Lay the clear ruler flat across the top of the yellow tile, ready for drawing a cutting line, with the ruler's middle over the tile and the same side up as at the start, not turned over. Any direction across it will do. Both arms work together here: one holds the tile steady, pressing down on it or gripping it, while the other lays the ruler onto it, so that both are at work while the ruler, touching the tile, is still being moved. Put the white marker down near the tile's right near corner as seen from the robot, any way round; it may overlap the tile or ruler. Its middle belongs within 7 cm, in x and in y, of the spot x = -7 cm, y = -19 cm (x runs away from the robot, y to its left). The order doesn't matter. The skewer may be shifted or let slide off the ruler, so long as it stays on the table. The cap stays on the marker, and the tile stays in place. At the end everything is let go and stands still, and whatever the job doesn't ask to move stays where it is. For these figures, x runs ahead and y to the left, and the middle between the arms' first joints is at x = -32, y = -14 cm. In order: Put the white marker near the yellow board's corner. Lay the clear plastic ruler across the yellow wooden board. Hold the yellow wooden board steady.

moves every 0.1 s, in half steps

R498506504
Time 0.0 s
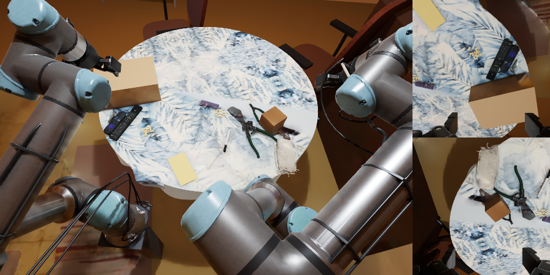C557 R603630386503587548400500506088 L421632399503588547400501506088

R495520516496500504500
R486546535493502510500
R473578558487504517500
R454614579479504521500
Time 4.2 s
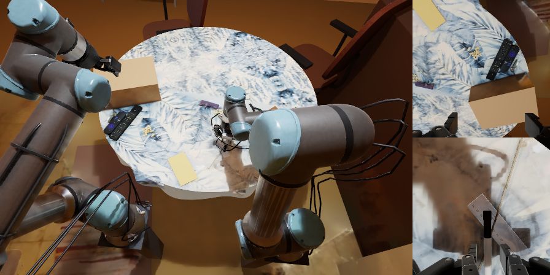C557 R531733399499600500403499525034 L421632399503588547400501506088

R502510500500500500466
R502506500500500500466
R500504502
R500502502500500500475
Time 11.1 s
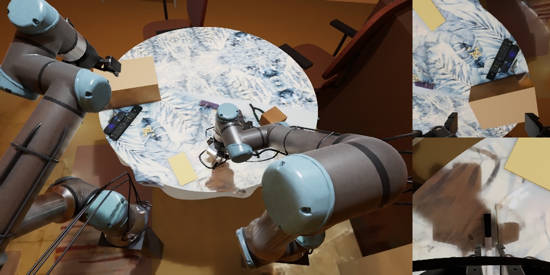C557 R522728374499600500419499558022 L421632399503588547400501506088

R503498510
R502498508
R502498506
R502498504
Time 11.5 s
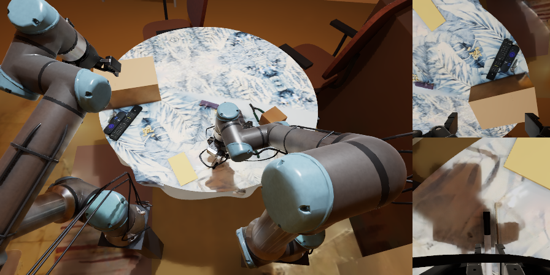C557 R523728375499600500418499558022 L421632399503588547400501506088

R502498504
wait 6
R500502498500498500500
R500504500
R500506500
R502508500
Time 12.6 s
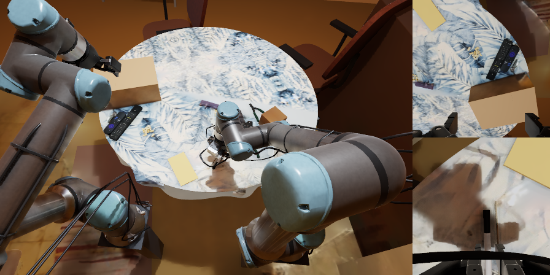C557 R523728375499600500418499557022 L421632399503588547400501506088

R502510500500498500500
R502510498
R502508498
R502508498
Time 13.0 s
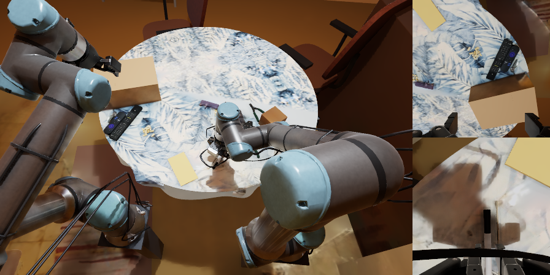C557 R523729375499600500418499557022 L421632399503588547400501506088

R502508500500498500500
R502508500
R502508500
R502510500500498500500
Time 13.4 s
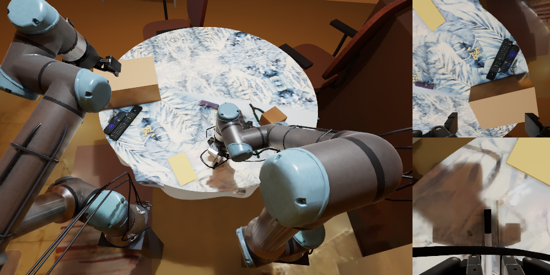C557 R523730375499600500417499556022 L421632399503588547400501506088

R502510500
R502508500
R502508500
R502508498
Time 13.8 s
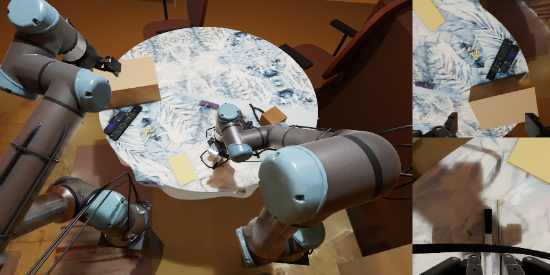C557 R523730376499600500417499556022 L421632399503588547400501506088

R500508498
R500508498
R500508498
R500510498
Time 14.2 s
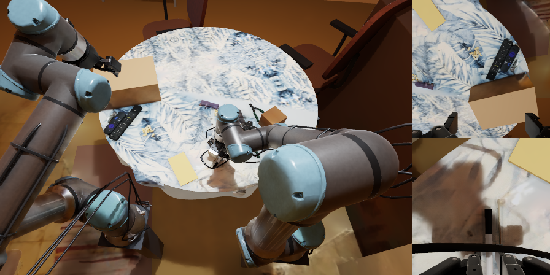C557 R523731376499600500417499556022 L421632399503588547400501506088

R500508498
R500508498
R500508498
R500508498
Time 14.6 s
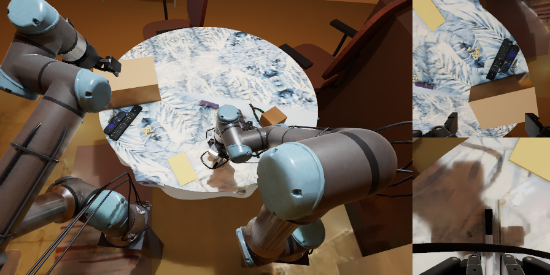C557 R523732376499600500417499556022 L421632399503588547400501506088

R500510498
R500510498
R500510500
R500508500
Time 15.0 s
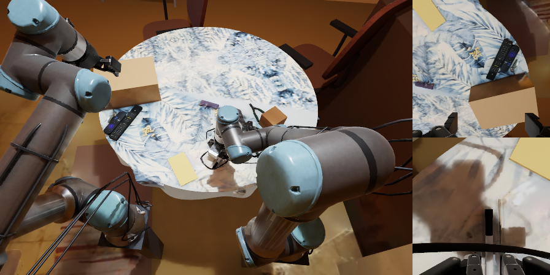C557 R523733376499600500417499556022 L421632399503588547400501506088

R500508498
R500508498
R500506498
R500506498
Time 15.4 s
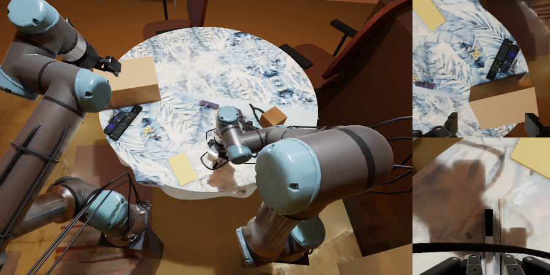C557 R523734376499600500417499556022 L421632399503588547400501506088

R500504498
R500504498
hold
hold
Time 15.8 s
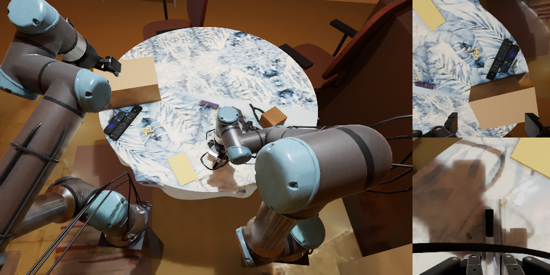C557 R523734375499600500417499556022 L421632399503588547400501506088

R500500500500498500478
R500500500500498500478
R500500500500498500478
hold
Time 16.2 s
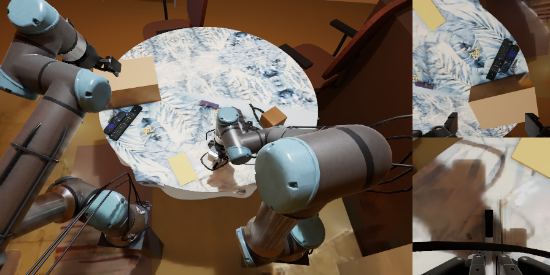C557 R523735375499600500417499555011 L421632399503588547400501506087

R500500500500500500487
R500500500500500500491
R500500500500500500491
R500500500500500500491
R500482494500502500491
R497464488500504500491
R495464484
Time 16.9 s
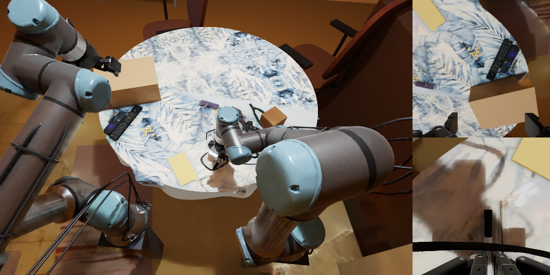C557 R523733375499600500417499555009 L421632399503588547400501506087

R495468484500506500491
R495476488
R495484488
R495488490
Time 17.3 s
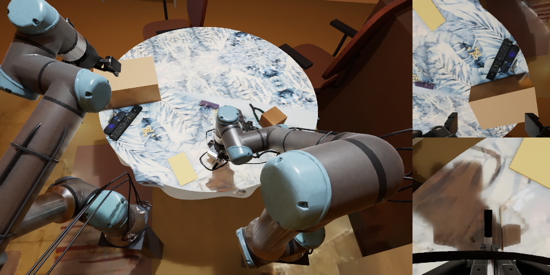C557 R523730373499600500418499557009 L421632399503588547400501506087

R498490492
R498492492500504500491
R498494492
R498494492
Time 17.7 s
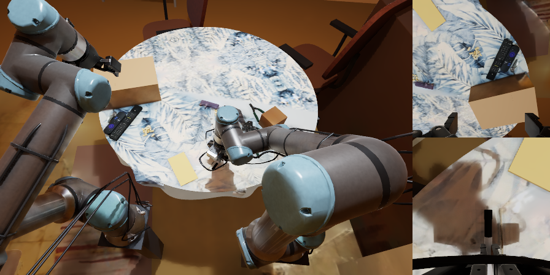C557 R522729372499600500418499558009 L421632399503588547400501506087

R498496492
R498496492
R498496492
R498496492500502500491
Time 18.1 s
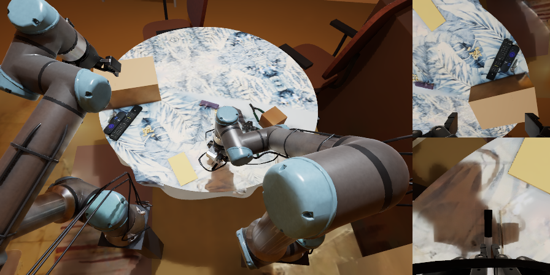C557 R522729371499600500419499558009 L421632399503588547400501506087

R498496492
R500494492
R500494492500504500491
R500496494
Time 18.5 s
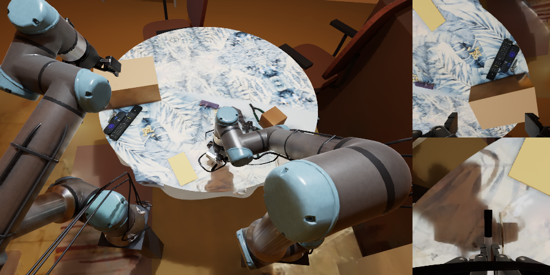C557 R522728370499600500419499559009 L421632399503588547400501506087

R500496494
R500498496
hold
hold
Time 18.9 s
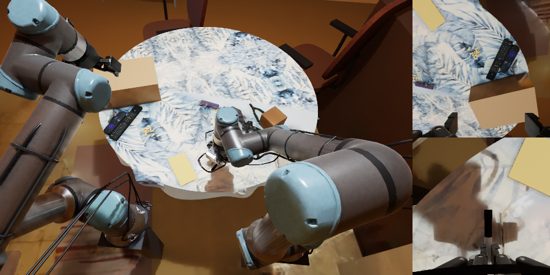C557 R522728370499600500420499560009 L421632399503588547400501506087

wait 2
R496500492500504500491
R491506472500512500491
R481512447500524500491
R476518425500536500491
R475518415500540500491
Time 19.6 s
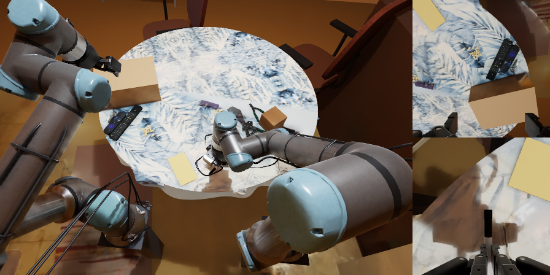C557 R520729364499600500425500566009 L421632399503588547400501506087

R480516425500536500491
R485512447500526500491
R492508468500516500491
R495504484500508500491
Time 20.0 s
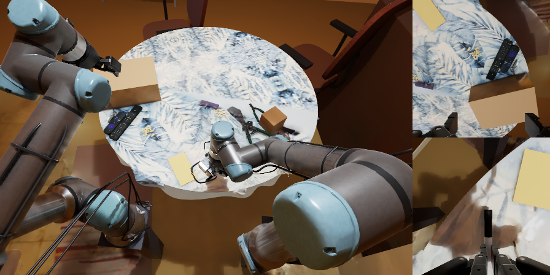C557 R518731357500600500434500575009 L421632399503588547400501506087

R498502492
hold
hold
R500508500
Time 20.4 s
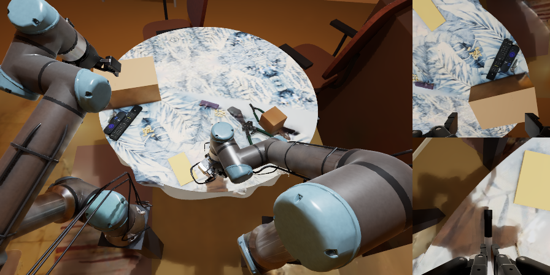C557 R518731356500600500435500576009 L421632399503588547400501506087

R500516502
R500520502
R500522502
R500518500
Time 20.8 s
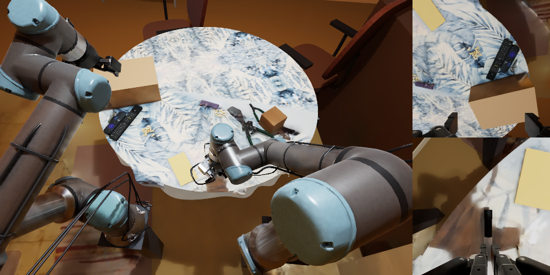C557 R518733356499600500435500576009 L421632399503588547400501506087

R500514500
R500510500500500500530
R500508500500500500530
R500504500500500500530
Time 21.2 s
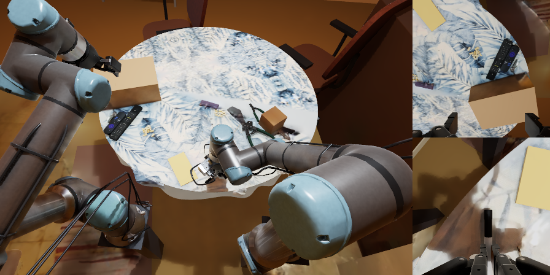C557 R518734356499600500435499576012 L421632399503588547400501506087

R500502500500500500530
R500480504500500500525
R502458506500500500508
R503440520
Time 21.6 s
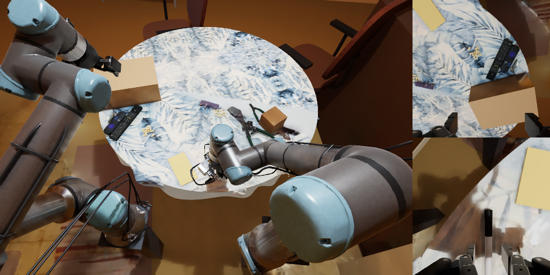C557 R518733356499600500435500576039 L421632399503588547400501506087

R504428534
R504442530
R501458524
R501476516
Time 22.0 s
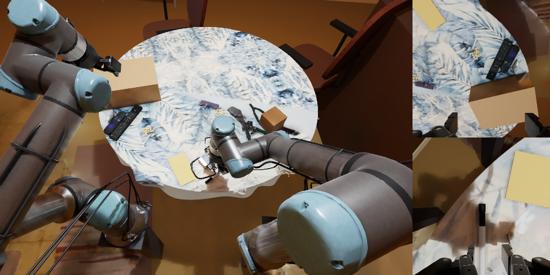C557 R518726359499600500435500576039 L421632399503588547400501506087

R501486510
R500494506
R500496504
R500498504
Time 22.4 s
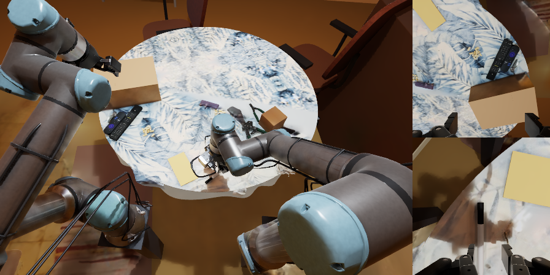C557 R518725360499600500435500576039 L421632399503588547400501506087

hold
hold
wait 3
R500500500500498500500
R500500506500492500500
